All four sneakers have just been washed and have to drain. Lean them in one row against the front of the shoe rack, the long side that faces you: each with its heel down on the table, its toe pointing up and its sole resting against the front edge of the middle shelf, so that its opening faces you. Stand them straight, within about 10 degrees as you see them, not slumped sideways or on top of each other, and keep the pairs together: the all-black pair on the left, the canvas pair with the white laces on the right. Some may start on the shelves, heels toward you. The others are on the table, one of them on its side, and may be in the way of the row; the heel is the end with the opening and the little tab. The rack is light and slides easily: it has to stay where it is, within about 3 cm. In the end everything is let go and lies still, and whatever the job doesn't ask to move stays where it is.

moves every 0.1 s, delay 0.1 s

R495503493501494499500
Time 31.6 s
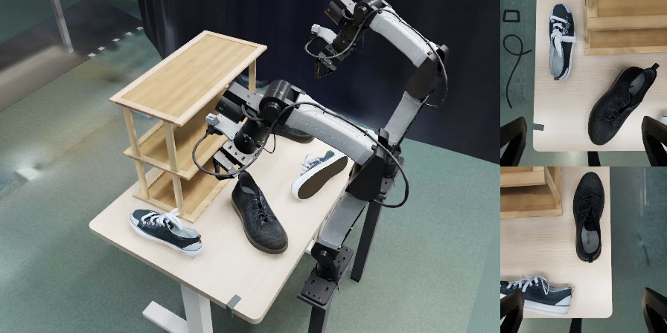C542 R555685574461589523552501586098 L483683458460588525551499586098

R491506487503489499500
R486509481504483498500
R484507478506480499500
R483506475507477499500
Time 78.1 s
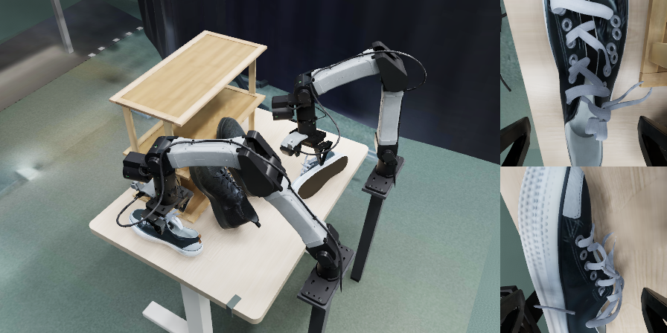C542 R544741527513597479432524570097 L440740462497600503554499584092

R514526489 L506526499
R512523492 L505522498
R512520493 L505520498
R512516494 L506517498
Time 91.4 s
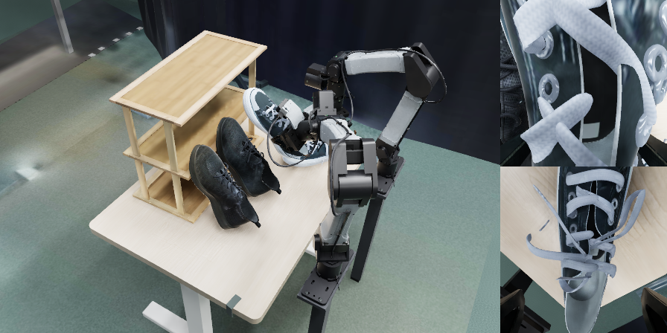C542 R563735558499600496463503593098 L517709523436553556556482581060

R495492506502500502500 L493512491493497506490
R497496503 L493513490493497506490
R499498502 L493512490493497505490
L494510492494498504490
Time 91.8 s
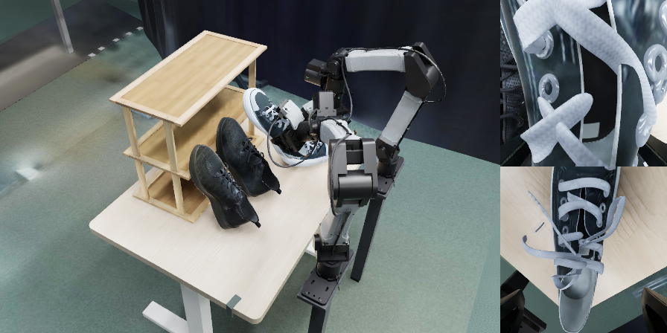C542 R562733560496600498463501593098 L516710522435552555556484581060

L496506495497498503490
L497503497498499502490
L498502498
hold
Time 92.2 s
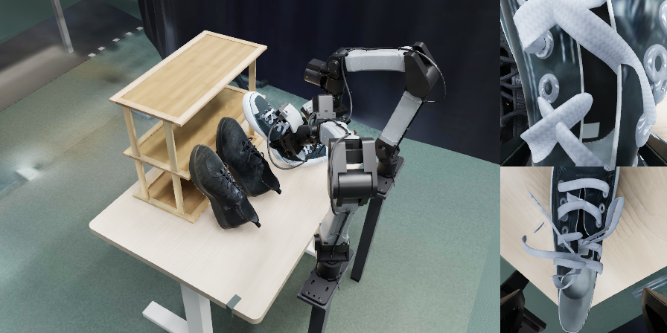C542 R562732560496600498463501593098 L515712520432552552555490583060

hold
hold
R501503500500502500500 L496511509500499504490
R502506499500504500500 L493522518499498509490
R505511497500507500500 L490534521495497512490
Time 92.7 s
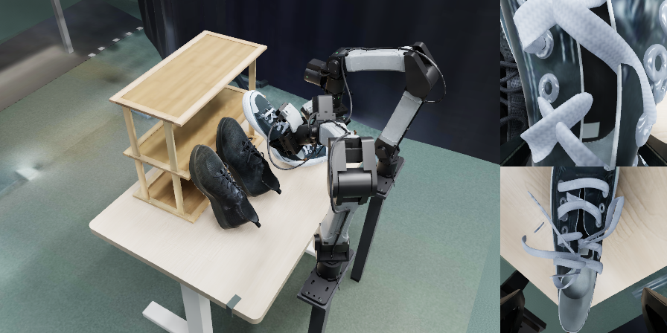C542 R562732560496600498463501593098 L514713523431549553555488583060

R506517496500509499500 L490539519492497513490
R508516495499509499500 L494526512494498510490
R508522494499508499500 L493524511494498510490
R506527495500506499500 L492523514496498511490
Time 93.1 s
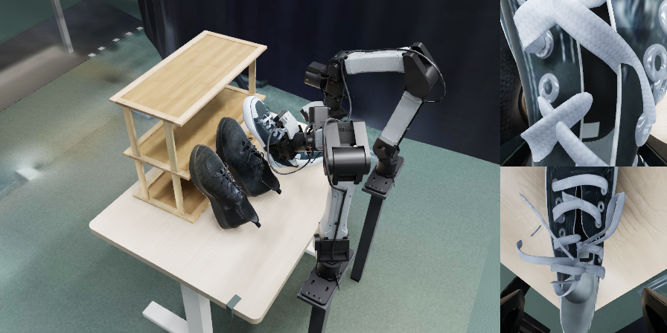C542 R562736560496600498468501595098 L511724530424543549553497585060

R508526494499505499500 L492523512496498509490
R507527494499504498500 L493524507493499507490
R506529494499503498500 L493517505495499505490
R506529494499502498500 L493513505497499504490
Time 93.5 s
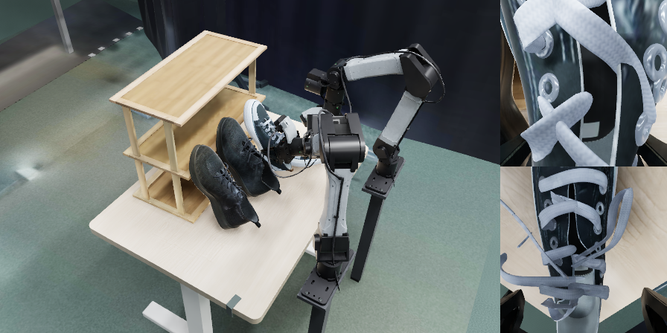C542 R562742560494600499472499596098 L509732535420537547552504585060

R507527493498502497500 L494511505498499503490
R507521493498501497500 L495508504
R507519493499501497500 L494506503
R507518493 L493505503
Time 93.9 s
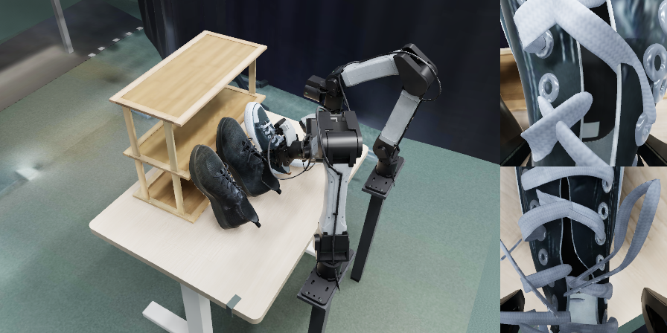C542 R562748560494600499472499596098 L509736536419535546552507585060

R507518493499502497500 L492505503500499501490
R508518493499501497500 L492506503
R507517494499501497500 L493507503
R507516493499501497500 L493506503
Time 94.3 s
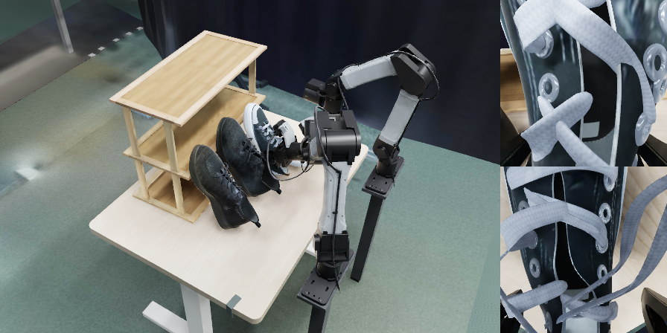C542 R562751560494600499473499596098 L507738537418534546552508585060

R507514493 L494504503
R508511493 L495501502
R507509493499500498482 L496500502
R507509494499500498482 L496500502
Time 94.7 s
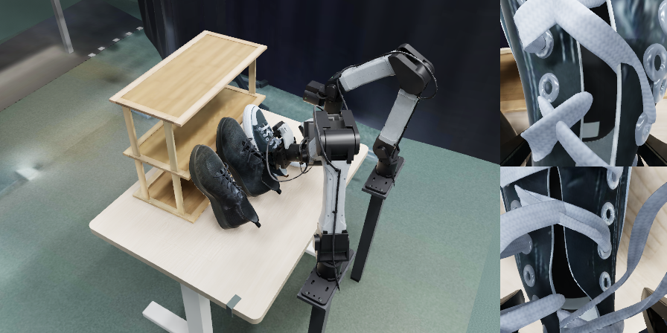C542 R562753560495600499474500596093 L507739537418534546551509585060

R507509494499500498491 L496500502
R507509493 L496500502
R506506495 L497500502
R502503497 L498500503
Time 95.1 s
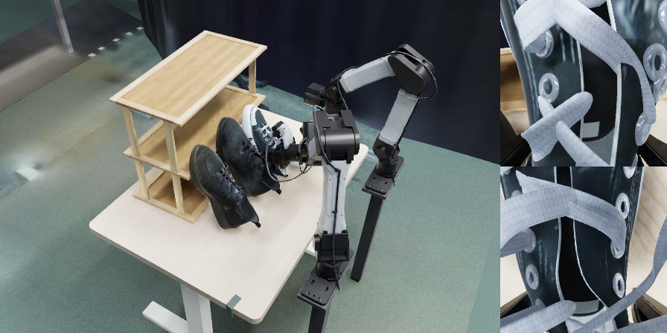C542 R563754559496600498473501596081 L506739537418534545551509586060

R501501499500501499460 L499500503
R500501499500501500460 L500500503
R501500500500500500460 L500500503
R501500500500500500460 L500500503
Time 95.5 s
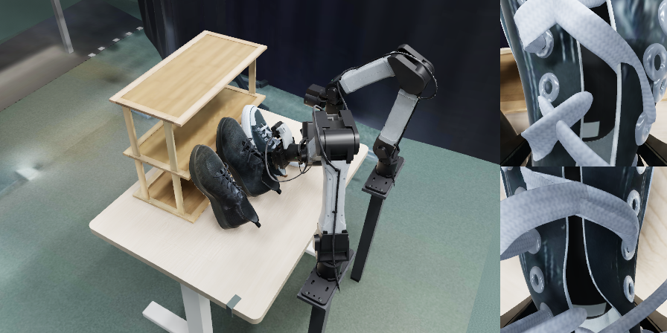C542 R563755559496600498474501597064 L506739537417534545551509586060

R501500500500500500460 L500500503
L501499502
L501500502
L501499502
L501499502
L502500501
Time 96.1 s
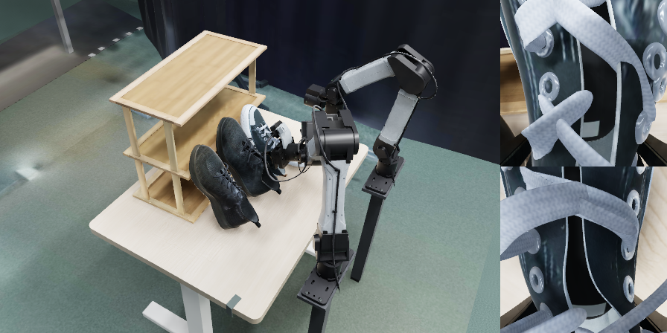C542 R563755559496600498474501597064 L505739537418534545551509586060

hold
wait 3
L501499500500500500524
L501499500500500500524
L500500500500500500519
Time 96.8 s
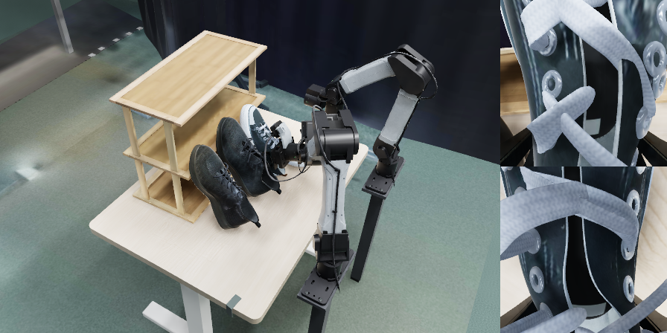C542 R563755559496600498474501597064 L505738538418534546551508586073

L500504497
L500504496
L500504496
L508499492498500498500
L516494487497500496500
